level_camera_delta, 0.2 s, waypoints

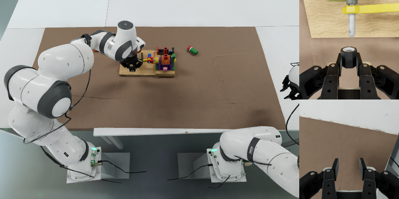R 709 906 445, 1 100 0, 16 0 -99, 42. L -124 945 641, -1 100 -1, 100 1 -5, 26. Camera 1049, -2 91 42, 100 2 0

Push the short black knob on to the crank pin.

R500500500500500500501 L508510503501498499474
